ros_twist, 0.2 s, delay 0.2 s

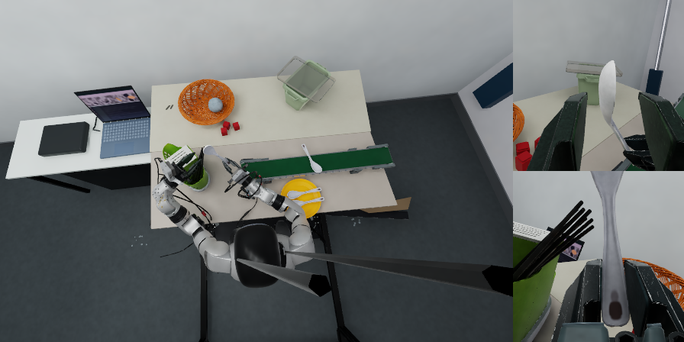R 361 97 191, 74 64 22, 59 -77 23, 15. L 347 192 290, 60 -78 18, -80 -59 13, 35. Camera 53 -4 987, 30 -2 -95, -12 -99 -1

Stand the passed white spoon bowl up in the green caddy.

right_twist: {linear: {x: -0.001, y: 0.001, z: 0.003}, angular: {x: 0.01, y: -0.01, z: -0.01}}
right_gripper: {position: 0.000}
left_twist: {linear: {x: -0.001, y: -0.002, z: 0.001}, angular: {x: 0.01, y: -0.01, z: -0.01}}
left_gripper: {position: 0.036}
